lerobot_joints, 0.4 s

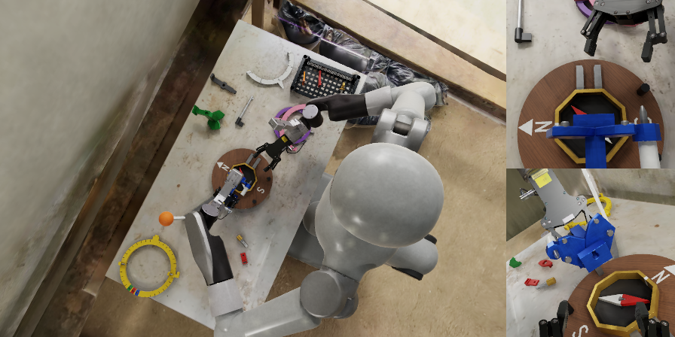R joints -14 44 -28 -98 45 -2 35, 312 -68 134, 42 88 -22, 78 -48 -41, 69. L joints -56 45 77 -94 -13 29 -60, 371 93 134, -6 -45 -89, -99 15 0, 18. Camera 256 127 1434, 6 -12 -99, -91 -42 0
{"right_j1.pos": -13.6, "right_j2.pos": 44.4, "right_j3.pos": -28.0, "right_j4.pos": -98.4, "right_j5.pos": 45.5, "right_j6.pos": -1.5, "right_j7.pos": 34.6, "right_grip.pos": 100, "left_j1.pos": -56.0, "left_j2.pos": 45.5, "left_j3.pos": 76.7, "left_j4.pos": -93.7, "left_j5.pos": -12.8, "left_j6.pos": 28.7, "left_j7.pos": -59.9, "left_grip.pos": 26}

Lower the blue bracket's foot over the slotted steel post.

{"right_j1.pos": -13.6, "right_j2.pos": 44.4, "right_j3.pos": -28.0, "right_j4.pos": -98.4, "right_j5.pos": 45.5, "right_j6.pos": -1.5, "right_j7.pos": 34.6, "right_grip.pos": 100, "left_j1.pos": -55.4, "left_j2.pos": 44.6, "left_j3.pos": 76.2, "left_j4.pos": -93.6, "left_j5.pos": -13.3, "left_j6.pos": 29.0, "left_j7.pos": -59.1, "left_grip.pos": 0}
